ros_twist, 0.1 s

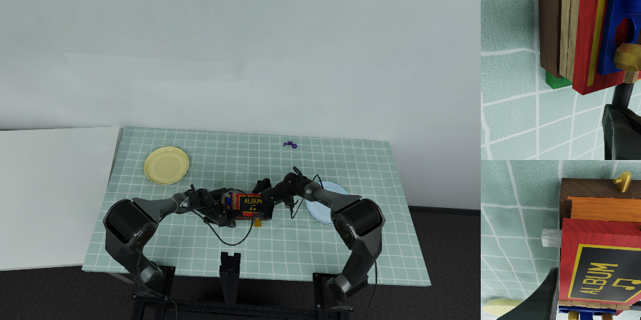R 268 -31 64, 2 49 -87, -100 -6 -5, 89. L 191 50 57, -1 -48 -87, 4 -87 48, 0. Camera -141 30 1025, 53 1 -85, 6 -100 3

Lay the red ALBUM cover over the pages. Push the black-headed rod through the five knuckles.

right_twist: {linear: {x: -0.002, y: -0.007, z: -0.002}, angular: {x: 0.02, y: 0.02, z: 0.01}}
right_gripper: {position: 0.100}
left_twist: {linear: {x: 0.000, y: 0.000, z: 0.000}, angular: {x: 0.00, y: 0.03, z: -0.01}}
left_gripper: {position: 0.000}
